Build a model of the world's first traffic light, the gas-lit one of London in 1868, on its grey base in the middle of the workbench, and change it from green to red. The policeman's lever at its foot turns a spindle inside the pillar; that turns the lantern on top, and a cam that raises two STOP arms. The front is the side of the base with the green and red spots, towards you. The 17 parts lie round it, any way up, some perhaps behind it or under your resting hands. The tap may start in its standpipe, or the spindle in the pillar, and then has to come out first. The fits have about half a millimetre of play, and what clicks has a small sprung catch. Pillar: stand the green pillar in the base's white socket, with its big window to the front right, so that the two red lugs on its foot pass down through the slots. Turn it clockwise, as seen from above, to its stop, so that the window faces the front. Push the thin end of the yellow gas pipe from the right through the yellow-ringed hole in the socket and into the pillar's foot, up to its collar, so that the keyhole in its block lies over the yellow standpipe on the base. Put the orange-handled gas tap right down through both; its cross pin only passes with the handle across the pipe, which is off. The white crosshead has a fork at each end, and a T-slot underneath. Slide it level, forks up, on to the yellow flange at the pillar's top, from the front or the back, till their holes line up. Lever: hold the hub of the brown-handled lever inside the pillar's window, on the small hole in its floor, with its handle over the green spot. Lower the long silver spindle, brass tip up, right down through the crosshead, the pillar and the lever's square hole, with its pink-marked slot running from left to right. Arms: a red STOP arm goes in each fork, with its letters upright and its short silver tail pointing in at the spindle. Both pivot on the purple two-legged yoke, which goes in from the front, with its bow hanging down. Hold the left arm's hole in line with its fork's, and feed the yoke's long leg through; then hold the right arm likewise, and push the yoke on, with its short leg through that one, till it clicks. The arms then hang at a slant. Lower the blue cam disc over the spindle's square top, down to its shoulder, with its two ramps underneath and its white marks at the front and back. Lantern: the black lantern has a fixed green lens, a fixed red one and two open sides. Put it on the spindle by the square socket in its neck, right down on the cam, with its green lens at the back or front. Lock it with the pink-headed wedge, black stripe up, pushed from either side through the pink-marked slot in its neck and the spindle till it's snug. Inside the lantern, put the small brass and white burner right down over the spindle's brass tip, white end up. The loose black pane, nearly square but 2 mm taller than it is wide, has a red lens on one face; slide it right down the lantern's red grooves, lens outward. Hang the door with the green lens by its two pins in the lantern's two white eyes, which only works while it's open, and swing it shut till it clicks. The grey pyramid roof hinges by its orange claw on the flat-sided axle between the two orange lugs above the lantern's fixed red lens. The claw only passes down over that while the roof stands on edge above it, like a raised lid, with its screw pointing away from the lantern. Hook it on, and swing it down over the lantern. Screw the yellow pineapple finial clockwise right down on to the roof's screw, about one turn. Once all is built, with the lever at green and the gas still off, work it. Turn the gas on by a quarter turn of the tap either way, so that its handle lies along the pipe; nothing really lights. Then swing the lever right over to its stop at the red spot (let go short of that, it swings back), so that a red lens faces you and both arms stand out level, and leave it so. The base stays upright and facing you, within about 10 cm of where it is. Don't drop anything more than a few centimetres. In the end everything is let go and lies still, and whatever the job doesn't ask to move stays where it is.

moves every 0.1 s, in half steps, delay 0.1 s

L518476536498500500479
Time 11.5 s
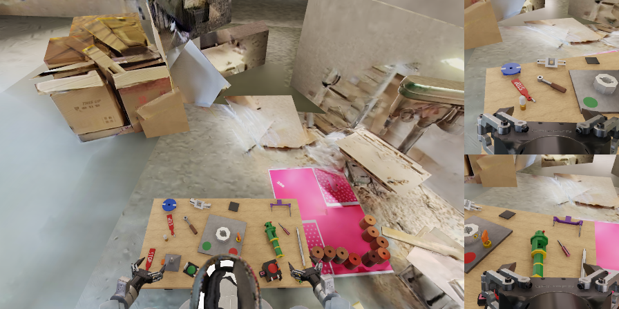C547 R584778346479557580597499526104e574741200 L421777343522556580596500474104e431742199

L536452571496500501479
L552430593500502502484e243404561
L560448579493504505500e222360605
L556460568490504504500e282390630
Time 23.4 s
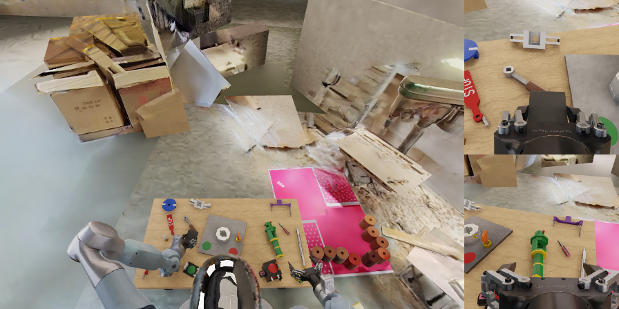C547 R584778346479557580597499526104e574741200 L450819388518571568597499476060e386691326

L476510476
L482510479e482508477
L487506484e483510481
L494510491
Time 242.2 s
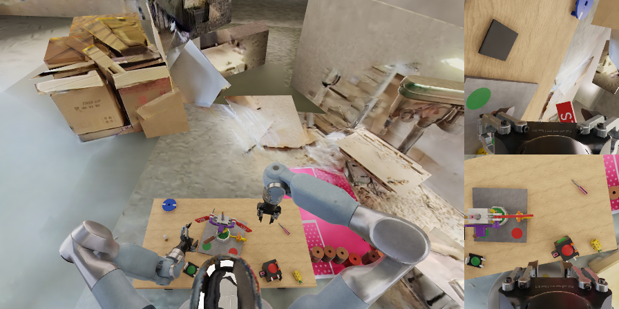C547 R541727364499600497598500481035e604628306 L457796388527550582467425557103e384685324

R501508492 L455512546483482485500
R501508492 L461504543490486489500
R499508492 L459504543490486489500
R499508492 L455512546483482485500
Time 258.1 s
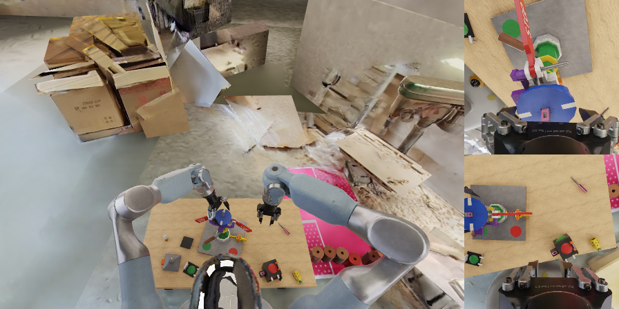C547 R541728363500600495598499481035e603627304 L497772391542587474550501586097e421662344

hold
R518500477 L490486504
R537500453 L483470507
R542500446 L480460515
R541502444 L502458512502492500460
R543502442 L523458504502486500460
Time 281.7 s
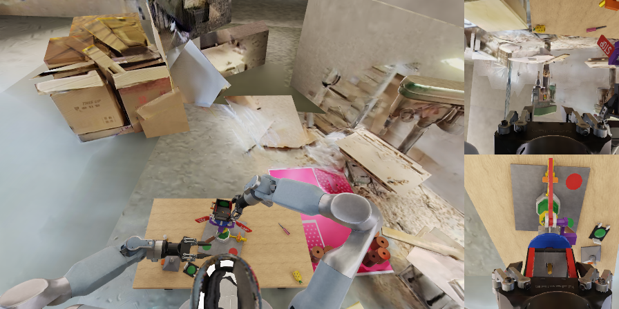C547 R501754391451587510482501402085e596643329 L485747343599516505494503600042e362689277

R499502496
R513480494
R525458492
R548464496502504502460
R564486495503510506460
R548500494501508504460
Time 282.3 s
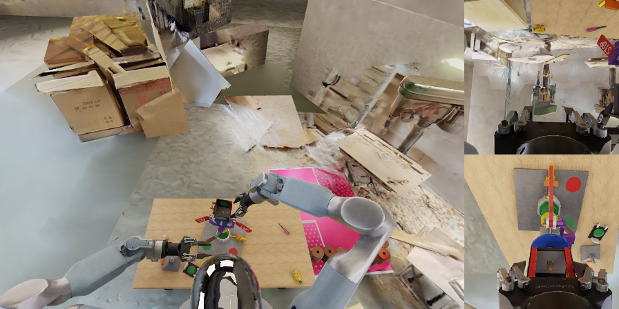C547 R508749390450586512480502402067e601642324 L485747343599516505494503600042e362689277

R544512495503508506478
R554522497506510509490
R570534492502514510500
R541520493501510506500
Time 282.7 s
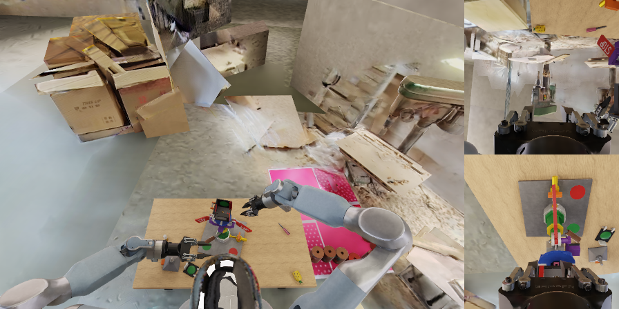C547 R519752390447583518473504404036e612646317 L485747343599516505494503600042e362689277

R542518495503510506500
R554522497505510507500
R568532495504514510500
R542520495501510506500
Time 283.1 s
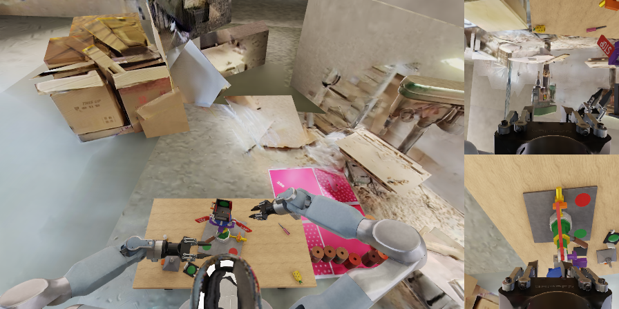C547 R530756390444579525465505406036e621651310 L485747343599516505494503600042e362689277

R541520493501510506500
R552522497503512508500
R566534495504514510500
R542520495503508506500
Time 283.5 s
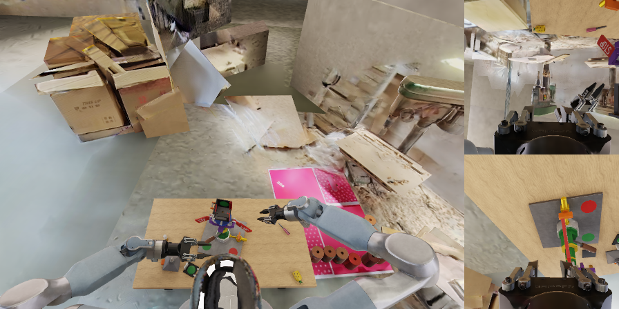C547 R541761390443576531457505410036e628658302 L485747343599516505494503600042e362689277

R541524493501510506500
R550526494506512509500
R563540489504514510500
R539524491501508506500
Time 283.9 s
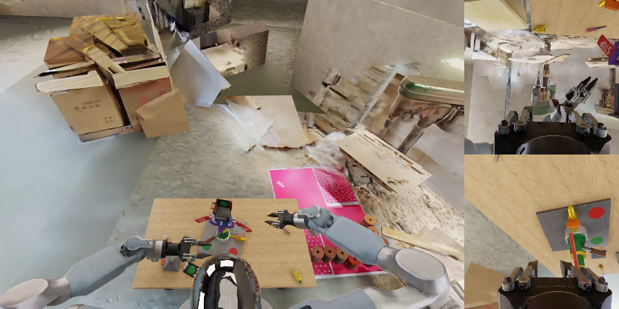C547 R551767388441571538450505414036e634665293 L485747343599516505494503600042e362689277

R539524493503508506500
R549530490505510507500
R562546484501514508500
R539526491501510506500
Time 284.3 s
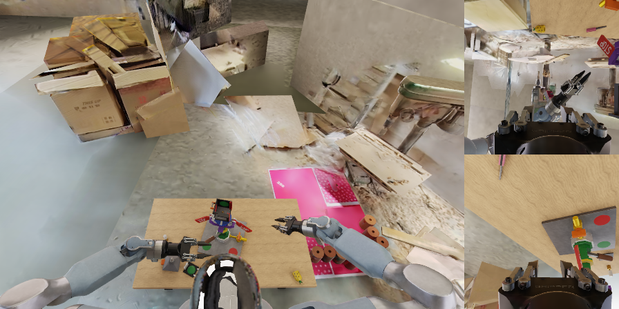C547 R560773386441567544444505417036e638673284 L485747343599516505494503600042e362689277

R537528490503510506500
R544536487505510507500
R558552480501512508500e509542456
R538534487501508506500
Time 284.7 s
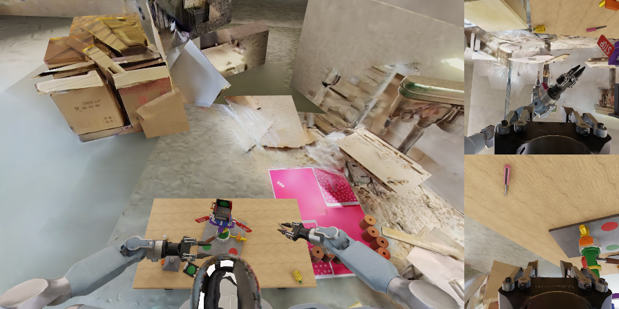C547 R569780384441563550438504422036e641681276 L485747343599516505494503600042e362689277

R537536490501508506500
R543544489503510508500
R556560485501514506500
R538542487498508502500
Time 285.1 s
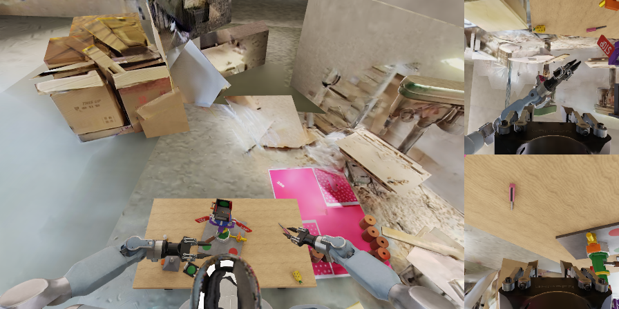C547 R577787382441558556433503426036e641684275 L485747343599516505494503600042e362689277

R536544494500506502500
R539550502503510506500
R550570494501510504500
R534548494500506502500
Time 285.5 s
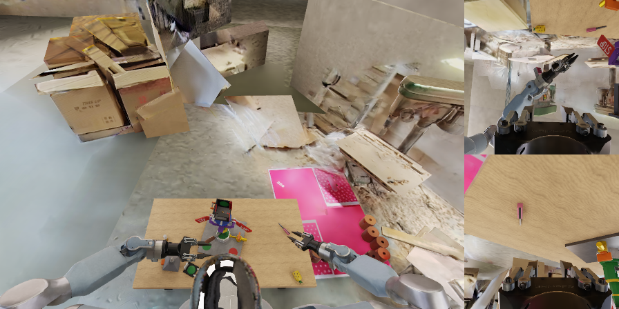C547 R585796382443555561428501431036e639681284 L485747343599516505494503600042e362689277

R531548503498506502500
R531552517503508506500e488534551
R536564512503508504500e487548545
R529550503500506502500
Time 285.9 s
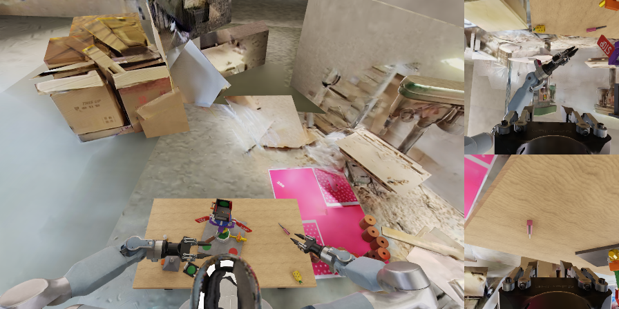C547 R591806384444552565424500435036e637685295 L485747343599516505494503600042e362689277

R521538507500502502500
R518532511500504502500
R518534509500504500500e495534507
R513526508e498532498
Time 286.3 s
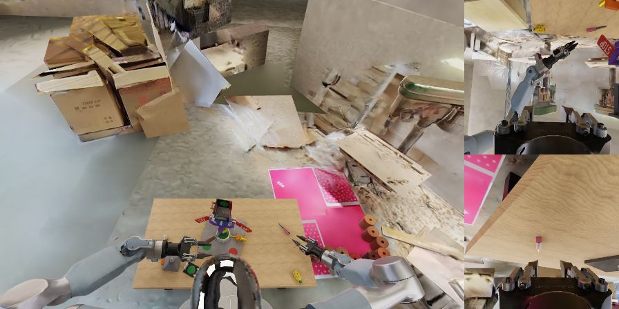C547 R595814386446551567422499438036e635691301 L485747343599516505494503600042e362689277

R513520506500502502500
R509516507
R505514505500502502500
R507510505
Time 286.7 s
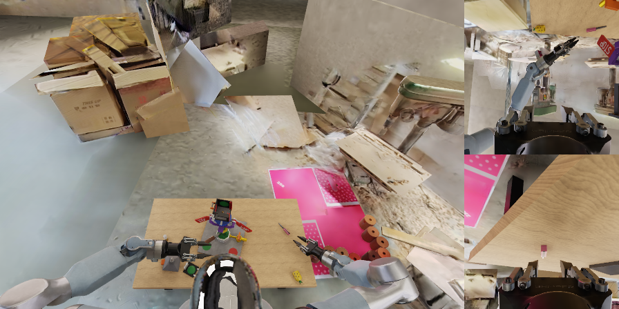C547 R597818387446550568421498439036e634696301 L485747343599516505494503600042e362689277

R507510503
R507510505
R503510506502502502500
R500504502
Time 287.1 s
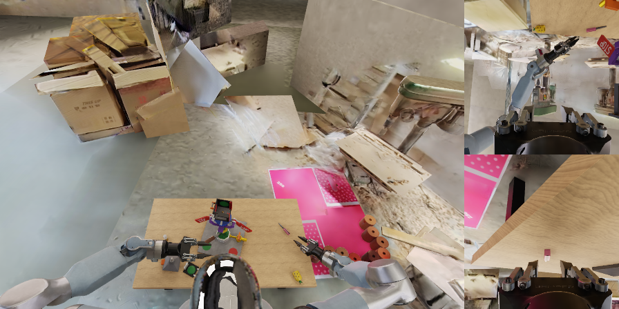C547 R598820388447549569420498440036e634699301 L485747343599516505494503600042e362689277

R502502500
hold
hold
hold
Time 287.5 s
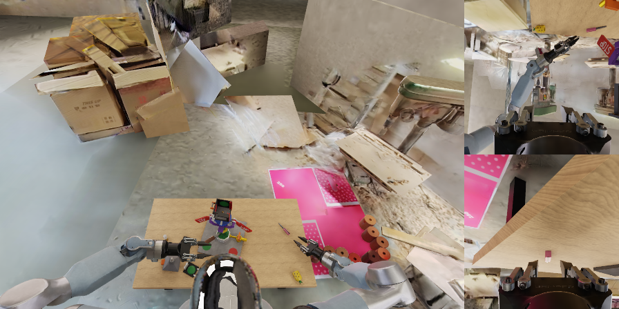C547 R599821388447549569420498440036e634701300 L485747343599516505494503600042e362689277

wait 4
R487510516
R477520530498498500500
R480516526
R489514520
R489516518e483506531
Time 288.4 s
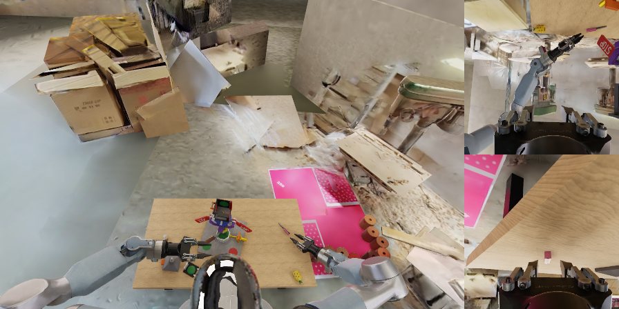C547 R595823392446549569420497439036e632703305 L485747343599516505494503600042e362689277

R487512516e483504531
R494510511
R498510511
R495510509
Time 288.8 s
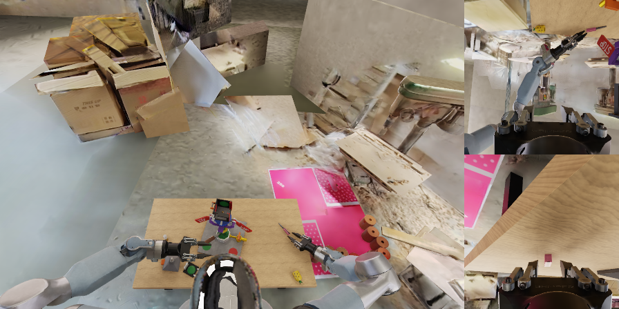C547 R592825396446549569421497439036e629705309 L485747343599516505494503600042e362689277

R499506506
R499504506
R497506507
R493508509
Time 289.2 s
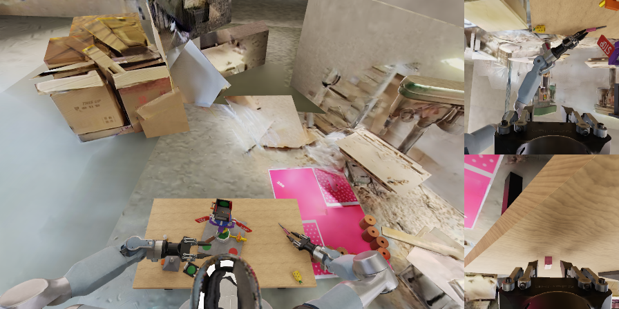C547 R591827397446549568421497439036e628706310 L485747343599516505494503600042e362689277

R495508509e490502516
R499504506498500498465e492498513
R502502502498500498465
R502500500500500500476
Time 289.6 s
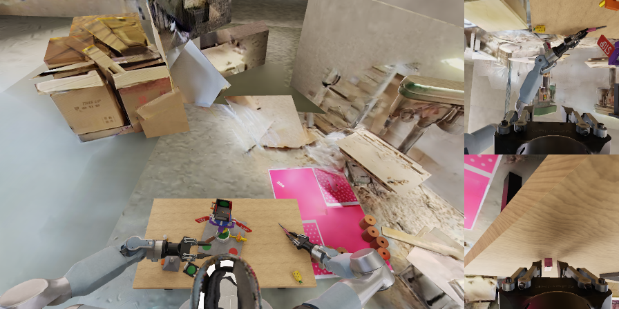C547 R590828398446550568420497440018e627707312 L485747343599516505494503600042e362689277

R500502498500500500490
R502502498500500500490
R502502498500500500490
hold
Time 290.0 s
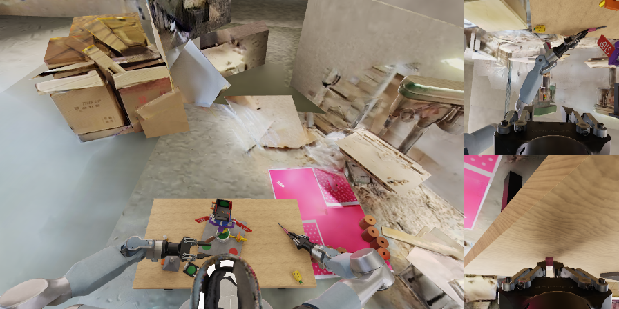C547 R590827399446549569420497440012e627706312 L485747343599516505494503600042e362689277

hold
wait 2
R502476498
R499450496
R482420489502492500490
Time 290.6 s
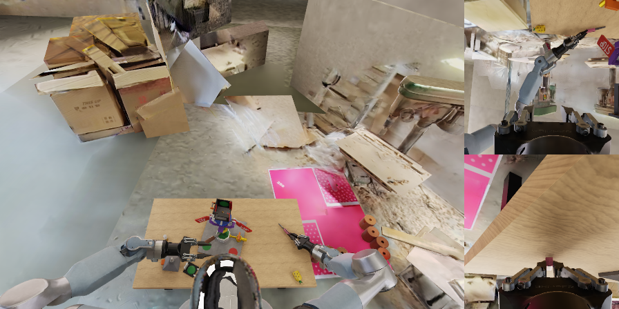C547 R591825398446550568421497439012e629704310 L485747343599516505494503600042e362689277

R461408474500486502490
R446402470500482502490
R434402468502476502490
R423402474503472504490
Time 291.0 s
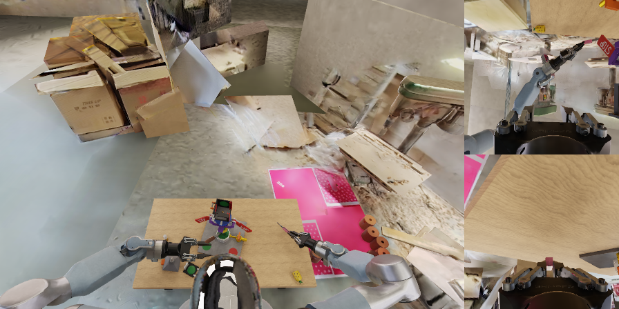C547 R584808392439551561428498431012e635692301 L485747343599516505494503600042e362689277

R419406479502470502490
R413410486502468502490
R411410489502468502490
R411412489504466501490e503488491
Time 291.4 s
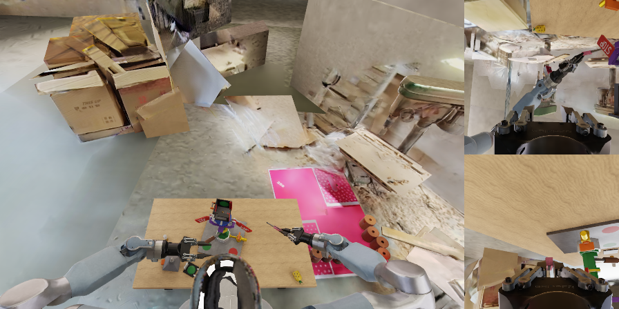C547 R568791386427551546445498416012e637685294 L485747343599516505494503600042e362689277

R411412489504466501490e498488502
R409414491502468502490
R405414491504468501490
R402424496504470501490
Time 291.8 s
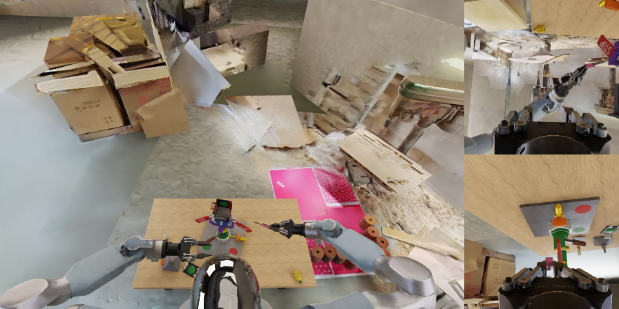C547 R550775383418550528467498406012e636682295 L485747343599516505494503600042e362689277

R400434498502472500490
R412456507502484500490
R431476513502494502490
R449490509
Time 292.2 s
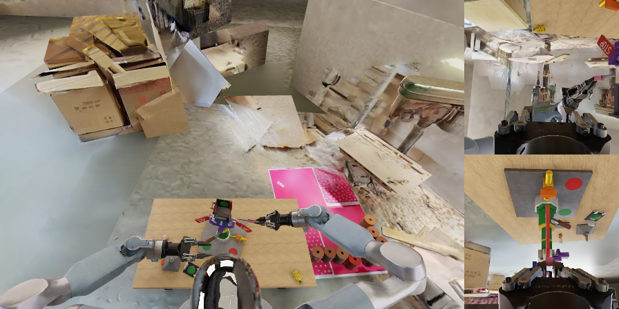C547 R532764384415550516481500402012e632677304 L485747343599516505494503600042e362689277

R457492507
R464494506
R478496504
R482496503
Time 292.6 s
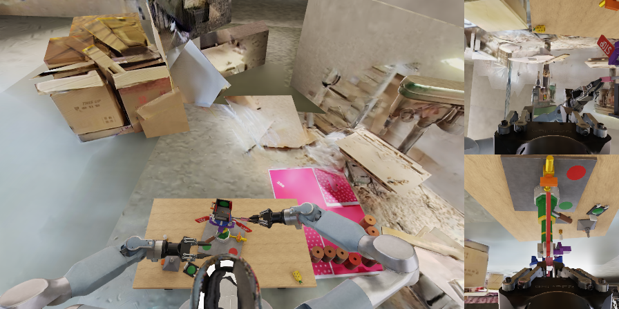C547 R525763386415550516482500402012e630676309 L485747343599516505494503600042e362689277

R480496503
R480496501
R482498503
R484498503
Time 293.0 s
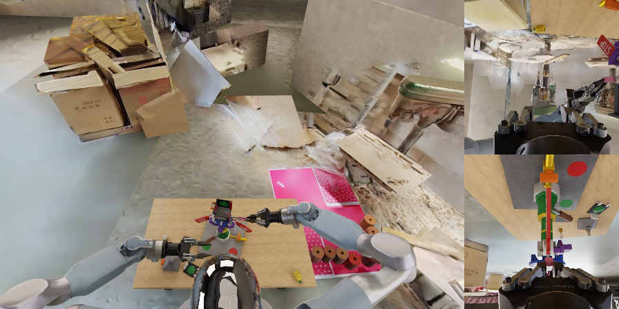C547 R522763386415550516482500402012e629676311 L485747343599516505494503600042e362689277

R484498503
R484498503
R486496502
R492496501
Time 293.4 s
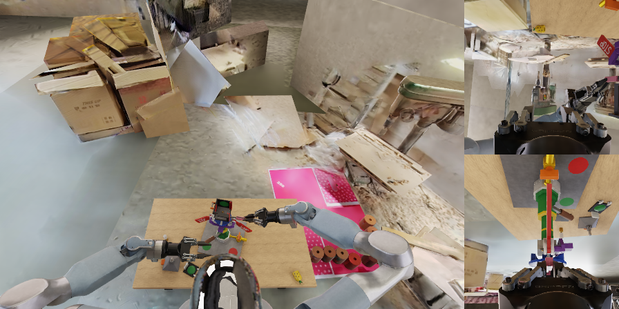C547 R519763387415550516482500402012e628676313 L485747343599516505494503600042e362689277

R496498501
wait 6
R498498500500498500490
hold
R500500502500498498490
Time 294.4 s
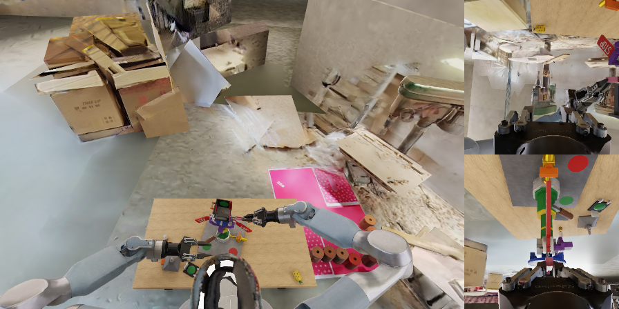C547 R518762387414549515483500402012e627676313 L485747343599516505494503600042e362689277

hold
R500498502
R500498502498500498490
R498498502
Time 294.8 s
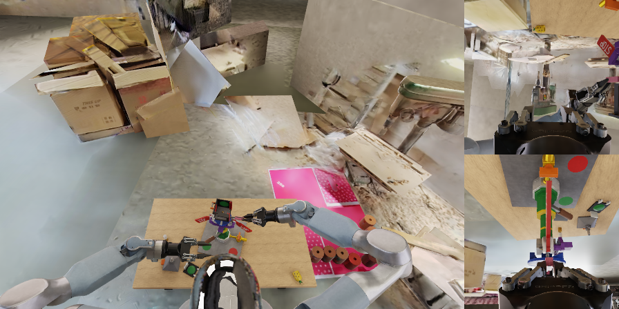C547 R518762387415550514483499401012e627676314 L485747343599516505494503600042e362689277

R496500503
R494500503
R495500505
R492500503
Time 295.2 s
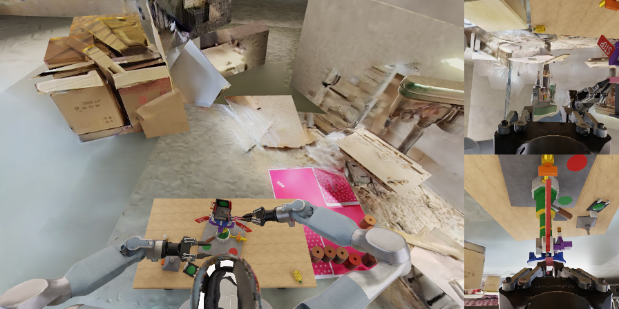C547 R517762387415551514483499401012e626675315 L485747343599516505494503600042e362689277

R490502504
R488502502
R488502502
R488502502
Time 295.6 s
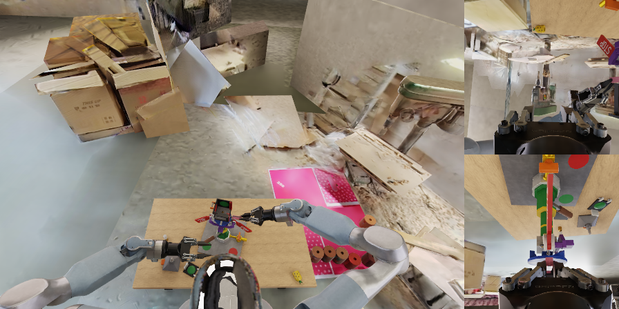C547 R515762388415551514483499401012e625675316 L485747343599516505494503600042e362689277

R488502502
R490502502
R490502502
R488502502
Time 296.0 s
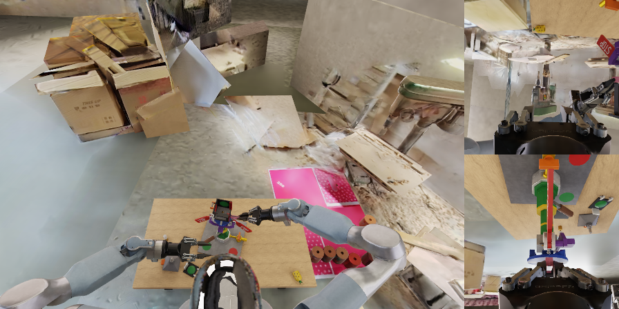C547 R512762388415551514483499401012e624675318 L485747343599516505494503600042e362689277

R488502502
R492500501
R492500501
R490500502
